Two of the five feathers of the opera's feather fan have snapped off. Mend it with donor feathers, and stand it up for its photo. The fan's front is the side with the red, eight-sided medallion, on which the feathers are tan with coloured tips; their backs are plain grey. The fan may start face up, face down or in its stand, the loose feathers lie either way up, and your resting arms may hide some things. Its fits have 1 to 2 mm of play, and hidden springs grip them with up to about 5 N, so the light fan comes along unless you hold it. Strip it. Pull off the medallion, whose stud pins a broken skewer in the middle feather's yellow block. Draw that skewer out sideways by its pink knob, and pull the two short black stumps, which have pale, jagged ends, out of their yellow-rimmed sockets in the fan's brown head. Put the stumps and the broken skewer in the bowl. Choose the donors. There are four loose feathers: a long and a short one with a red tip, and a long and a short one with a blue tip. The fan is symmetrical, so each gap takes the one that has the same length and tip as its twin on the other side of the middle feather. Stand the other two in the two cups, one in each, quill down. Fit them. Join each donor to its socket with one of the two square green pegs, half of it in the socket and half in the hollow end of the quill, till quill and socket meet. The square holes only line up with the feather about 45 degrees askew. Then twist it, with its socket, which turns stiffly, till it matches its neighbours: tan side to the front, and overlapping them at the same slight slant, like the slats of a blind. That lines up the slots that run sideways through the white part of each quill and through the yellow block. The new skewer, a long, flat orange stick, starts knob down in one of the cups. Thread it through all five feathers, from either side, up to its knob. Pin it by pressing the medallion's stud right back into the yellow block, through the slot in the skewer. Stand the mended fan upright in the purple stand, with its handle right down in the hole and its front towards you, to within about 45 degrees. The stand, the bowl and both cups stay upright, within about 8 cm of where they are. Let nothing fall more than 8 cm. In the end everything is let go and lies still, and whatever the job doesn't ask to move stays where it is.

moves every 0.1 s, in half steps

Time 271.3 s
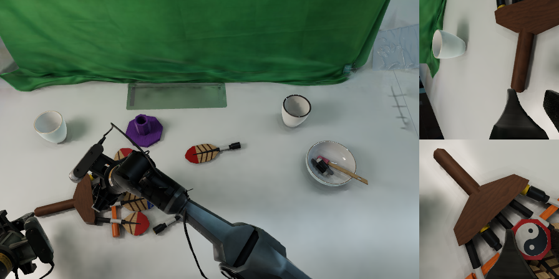C559 R440700330454585525546499589041 L403699308499565576530572438033

R500502500
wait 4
R498492501
R497484502
R497486502
R495486504
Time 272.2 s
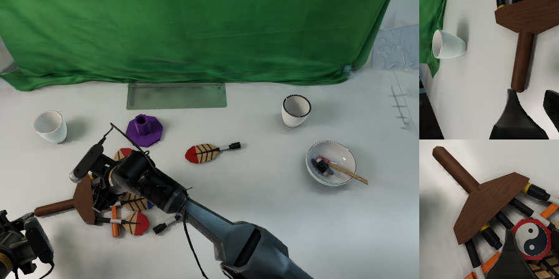C559 R440700330455586524546499589041 L403698308499565576530572438033

R495484504
R497486502
R497486502
R497488502
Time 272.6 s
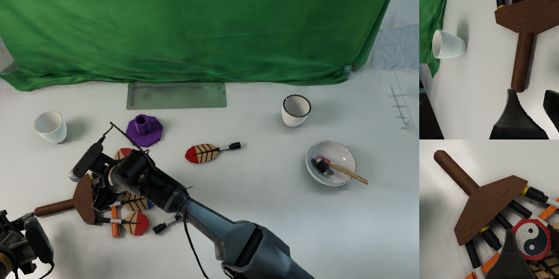C559 R440699331454585525546499589041 L403698308499565576530572438033

R497494500
R498498501
hold
hold
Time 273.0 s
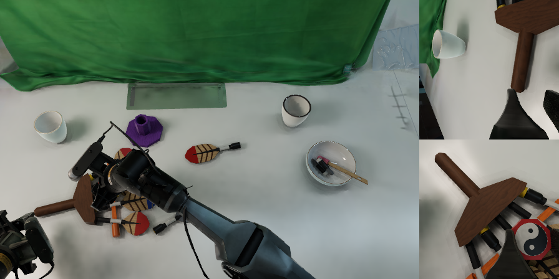C559 R440698331454585525546499589041 L403698308499565576530572438033

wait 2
R500498500
R498494501501500502490
R497490502501502504490
R496486501502502506490
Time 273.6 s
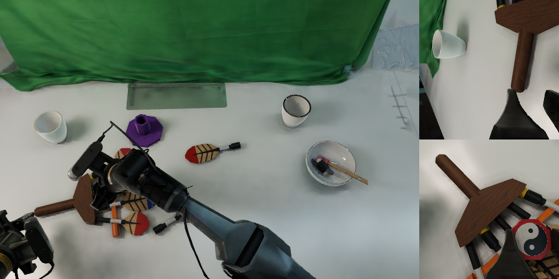C559 R440697331453585526546499589041 L403698308499565576530572438033

R499482498504502509490
R502480496507502510490
R512492489505502506490
R518504487
